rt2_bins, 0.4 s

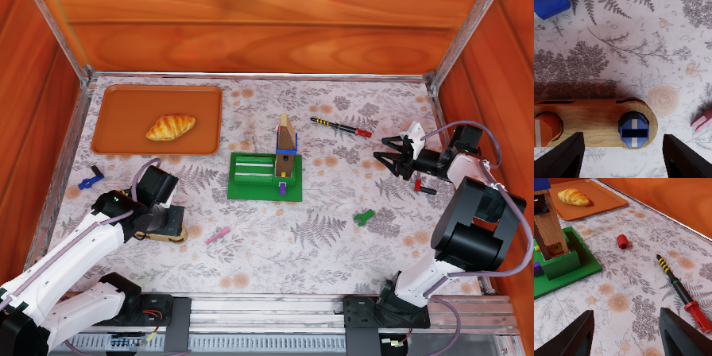R 377 -309 159, 53 77 -34, 83 -56 2, 47. L 197 223 104, 34 -7 -94, -15 -99 2, 51. Camera -146 5 957, 48 -2 -88, 0 -100 3

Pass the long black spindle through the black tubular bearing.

0 157 113 109 119 133 141 125 136 133 138 118 107 114 110
